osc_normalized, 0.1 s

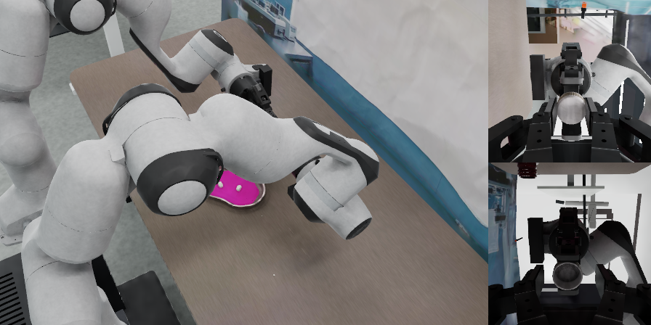R 558 -24 248, 0 100 0, -100 0 0, 51. L 560 1 247, 0 -100 0, 0 0 100, 28. Camera 91 -727 1105, 31 57 -76, 88 -48 -1

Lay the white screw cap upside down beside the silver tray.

[0.000, 0.000, 0.000, 0.000, 0.000, 0.000, 0.76, 0.000, 0.000, 0.000, 0.000, 0.000, 0.000, 1.00]
